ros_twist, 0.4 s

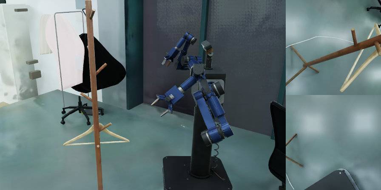R 248 -502 1165, 57 1 -82, -51 -78 -36, 75. L 352 488 1136, 76 20 -61, 61 -53 58, 75. Base. Camera 404 1993 1783, 2 -94 -34, -100 -2 0

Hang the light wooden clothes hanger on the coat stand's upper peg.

right_twist: {linear: {x: 0.000, y: 0.000, z: 0.000}, angular: {x: 0.00, y: 0.00, z: 0.00}}
right_gripper: {position: 0.075}
left_twist: {linear: {x: 0.041, y: -0.046, z: -0.048}, angular: {x: -0.29, y: -0.16, z: 0.58}}
left_gripper: {position: 0.075}
cmd_vel: {linear: {x: 0.000, y: 0.000}, angular: {z: 0.002}}
